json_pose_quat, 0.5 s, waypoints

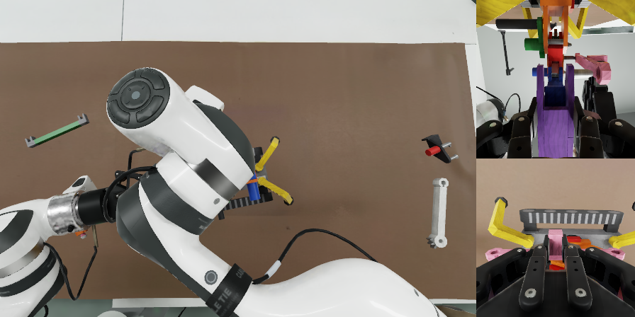R 537 87 170, -4 -3 -100, 22 -98 2, 18. L 449 169 196, 20 -98 -6, 98 20 0, 38. Camera 462 0 748, 11 0 -99, 0 -100 0
{"right": {"position": [0.537, 0.087, 0.170], "rotation": [0.011, 0.994, 0.108, -0.020], "gripper": 0.018}, "left": {"position": [0.449, 0.169, 0.196], "rotation": [0.532, 0.461, 0.565, -0.431], "gripper": 0.038}}

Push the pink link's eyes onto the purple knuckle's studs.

{"right": {"position": [0.532, 0.082, 0.171], "rotation": [0.013, 0.994, 0.105, -0.012], "gripper": 0.000}, "left": {"position": [0.448, 0.170, 0.195], "rotation": [0.532, 0.459, 0.566, -0.431], "gripper": 0.000}}
